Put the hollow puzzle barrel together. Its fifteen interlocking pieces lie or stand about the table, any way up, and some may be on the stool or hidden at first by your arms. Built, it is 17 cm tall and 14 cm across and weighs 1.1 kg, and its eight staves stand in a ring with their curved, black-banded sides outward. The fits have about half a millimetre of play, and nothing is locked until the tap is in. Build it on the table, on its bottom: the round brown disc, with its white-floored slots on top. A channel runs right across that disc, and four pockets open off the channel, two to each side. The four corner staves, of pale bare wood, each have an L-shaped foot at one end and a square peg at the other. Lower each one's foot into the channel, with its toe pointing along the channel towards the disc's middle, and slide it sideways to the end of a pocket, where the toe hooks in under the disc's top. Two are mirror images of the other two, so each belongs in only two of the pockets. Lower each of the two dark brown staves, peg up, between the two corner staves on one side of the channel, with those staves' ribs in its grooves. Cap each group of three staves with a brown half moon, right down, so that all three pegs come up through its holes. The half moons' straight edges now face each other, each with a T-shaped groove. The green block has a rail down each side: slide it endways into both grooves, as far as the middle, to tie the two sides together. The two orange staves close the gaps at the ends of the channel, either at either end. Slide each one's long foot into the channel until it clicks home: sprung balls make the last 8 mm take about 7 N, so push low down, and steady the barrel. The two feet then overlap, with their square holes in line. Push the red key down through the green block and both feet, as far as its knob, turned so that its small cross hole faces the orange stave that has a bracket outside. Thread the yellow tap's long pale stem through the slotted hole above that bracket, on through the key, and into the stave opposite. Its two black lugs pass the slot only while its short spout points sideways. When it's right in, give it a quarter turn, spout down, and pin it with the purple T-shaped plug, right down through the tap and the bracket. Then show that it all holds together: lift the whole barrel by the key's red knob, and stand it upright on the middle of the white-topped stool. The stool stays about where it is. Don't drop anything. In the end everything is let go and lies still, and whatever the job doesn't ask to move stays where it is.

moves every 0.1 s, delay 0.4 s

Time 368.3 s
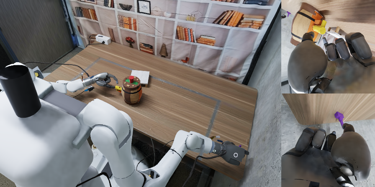C547 R631719365546579540435500576032e508679307 L459716478580549466539501592033e344661421

R509516509500502499500
R506513509
R505512508
R507511507
R506511507
R506508507
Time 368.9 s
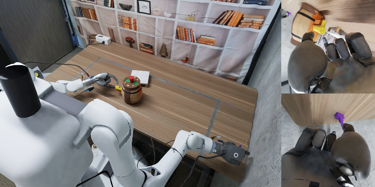C547 R633723367548579539436500577032e509679310 L459716478580549466539501592033e344661421

R506507506
R505506505
R504505504
R504504504
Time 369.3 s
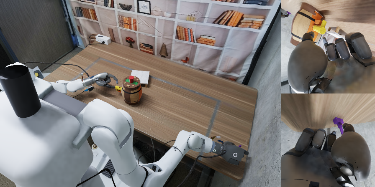C547 R635727369548579540436500577032e511680314 L459716478580549466539501592033e344661421

R504505504
R503504503
R502502502500500500468
R501500502500500500468
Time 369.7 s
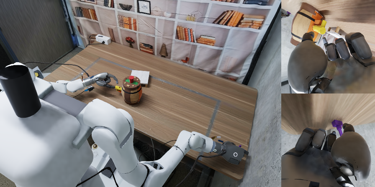C547 R637730370548579540436500577032e512680316 L459716478580549466539501592033e344661421

R501499502500500500492
R501499501500499500492
R500499500500499500492
hold
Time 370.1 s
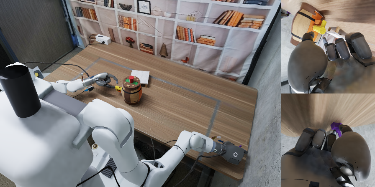C547 R638731371548579540436500577011e512680317 L459716478580549466539501592033e344661421

hold
hold
hold
R500487500 L498493505
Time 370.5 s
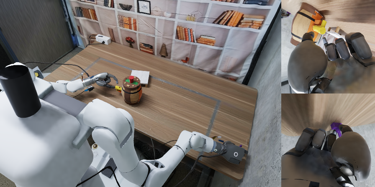C547 R638731371548578540436500577011e513679317 L459716478580549466539501592033e343660421

R500473500 L495486510
R489467502505499503492 L502481514
R477470504510497506492 L510478516
R469479505512495508492 L519475515501500499500
R467486505512495509492 L524475516
R477492503508497507492 L519481511
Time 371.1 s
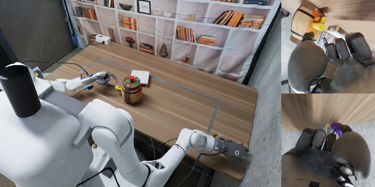C547 R637724372546579541435498576011e512679315 L458713480580549466539502592033e343659422

R478491505508497507492 L521481511501500498525
R473490510510496509492 L525480514500499498525
R478492507508497507492 L522482511500500498511
R479491508508497507492 L523480510
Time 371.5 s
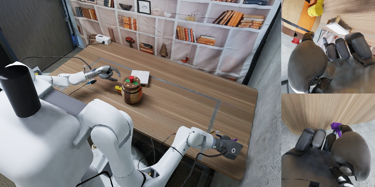C547 R624717375533576557432477570011e507679307 L465705486580549466538501592033e345658425

R474490513510496509492 L527480513
R480491510508497507492 L523482511
R482491511508498507492 L524480509500500498500
R477491516510497510492 L527480510499500498500
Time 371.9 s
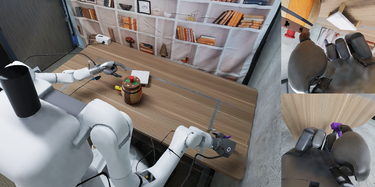C547 R614714379521571567432461562011e504679304 L473699490581548466538501593057e349658428

R481491515509497508492 L523482507
R483488516508498507492 L523482507
R478489519509497509492 L526482509499501499500
R481489519509497508492e502501505 L524482506
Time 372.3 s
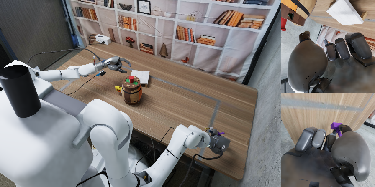C547 R604711385507563577435444552011e502680304 L482693495582547466538501593057e354659431

R484489518508498508492e503501506 L523480506500501499500
R482489520508498509492 L526480506499502499500
R484489520508498508492 L524481504
R484490519508498508492 L524481504
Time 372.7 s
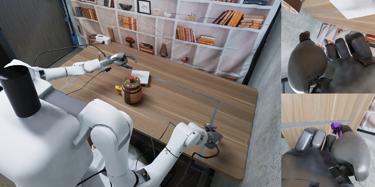C547 R596707393497554584441431541011e501681307 L491686497582545465539501592057e360659435

R482491520508498510492 L526482503499502499500
R484492518507498509492e511496498 L525482501
R486492518506498509492 L524483502499502499500
R483492522507498510492 L524485502
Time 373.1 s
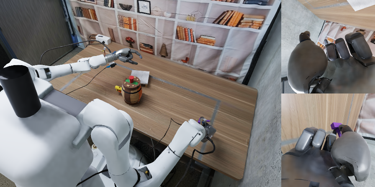C547 R587703401487543590449420531011e503681309 L499680500582545463540502592057e367659438

R484492522507498509492 L523486501499502499500
R483492523507498510492e508499507 L522487499
R480492525507497511492e508499508 L521488499499502499500
R483492523506497510492 L520489497
